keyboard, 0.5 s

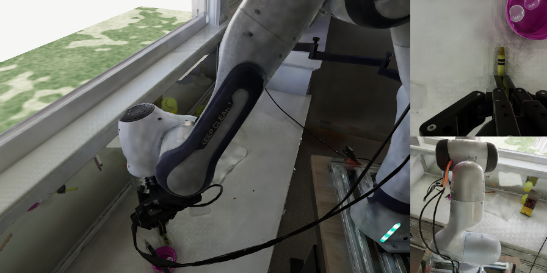R -113 625 396, 5 99 -9, -86 -1 -50, 6. Camera 645, 0 63 78, 100 0 0

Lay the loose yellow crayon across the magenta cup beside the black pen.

> d2 r44 s27 i1 q6 j1 x6
